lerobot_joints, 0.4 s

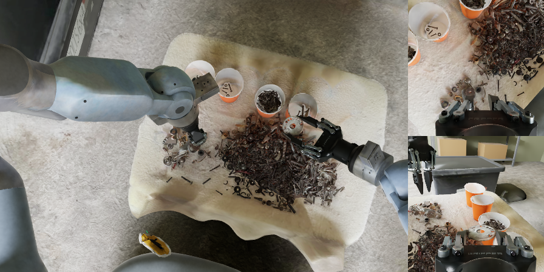R joints -8 36 -57 75 52 16 -33, 530 -132 118, 36 82 -45, 93 -36 8, 51. L joints -41 -62 104 -94 -117 41 -9, 445 84 110, 0 -18 -98, -71 -69 13, 27. Camera 132 -10 1302, 26 7 -96, 25 -97 0
{"right_j1.pos": -8.3, "right_j2.pos": 35.6, "right_j3.pos": -56.8, "right_j4.pos": 74.7, "right_j5.pos": 51.6, "right_j6.pos": 15.8, "right_j7.pos": -32.7, "right_grip.pos": 50, "left_j1.pos": -40.6, "left_j2.pos": -61.5, "left_j3.pos": 103.9, "left_j4.pos": -93.8, "left_j5.pos": -117.4, "left_j6.pos": 40.6, "left_j7.pos": -8.6, "left_grip.pos": 26}

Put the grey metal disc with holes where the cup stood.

{"right_j1.pos": -10.0, "right_j2.pos": 33.5, "right_j3.pos": -54.2, "right_j4.pos": 72.6, "right_j5.pos": 53.9, "right_j6.pos": 15.3, "right_j7.pos": -34.0, "right_grip.pos": 39, "left_j1.pos": -42.3, "left_j2.pos": -66.7, "left_j3.pos": 108.8, "left_j4.pos": -91.0, "left_j5.pos": -106.0, "left_j6.pos": 39.6, "left_j7.pos": 3.3, "left_grip.pos": 24}
